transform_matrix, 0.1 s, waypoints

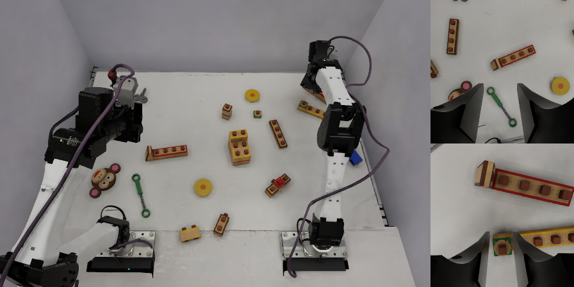R 586 -372 87, 51 -34 -79, -55 -84 0, 30. L 264 248 297, 75 -16 -64, -22 -98 -1, 46. Camera -167 21 965, 49 -1 -87, 0 -100 1
right matrix: 0.662 -0.546 0.513 0.586 -0.429 -0.838 -0.337 -0.372 0.614 0.003 -0.789 0.087; gripper: 0.030
left matrix: 0.622 -0.220 0.752 0.264 -0.147 -0.976 -0.163 0.248 0.769 -0.009 -0.639 0.297; gripper: 0.046

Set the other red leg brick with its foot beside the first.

right matrix: 0.512 -0.707 0.488 0.584 -0.510 -0.707 -0.490 -0.428 0.692 0.002 -0.722 0.106; gripper: 0.029
left matrix: 0.623 -0.221 0.750 0.264 -0.143 -0.975 -0.169 0.247 0.769 -0.002 -0.639 0.297; gripper: 0.045
